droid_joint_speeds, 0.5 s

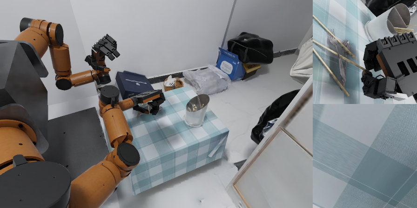R joints 155 -107 26 58 155 73 47, 493 -29 48, 5 -32 -95, -97 21 -12, 10, tips -95 -83 140, -82 -93 137, -53 -103 135, -37 -90 43, -19 -109 35. L joints -81 -101 -108 108 -142 -78 -60, 340 167 305, 29 -82 -50, 59 -26 77, 84, tips -95 67 155, -127 154 153, -103 174 151, -37 90 43, -19 109 35. Camera 223 -673 794, 30 65 -70, 91 -42 0

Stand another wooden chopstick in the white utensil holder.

[0.16, -0.14, 0.20, -0.18, 0.15, 0.03, -0.42, 0.94, 0.000, 0.000, 0.000, 0.000, 0.000, 0.000, 0.000, 0.000, 0.000, 0.000, 0.000, 0.000, 0.000, 0.000, 0.000, 0.00, 0.00, 0.00, 0.00, 0.00, 0.00, 0.00, 0.44, 0.000, 0.000, 0.000, 0.000, 0.000, 0.000, 0.000, 0.000, 0.000, 0.000, 0.000, 0.000, 0.000, 0.000, 0.000]
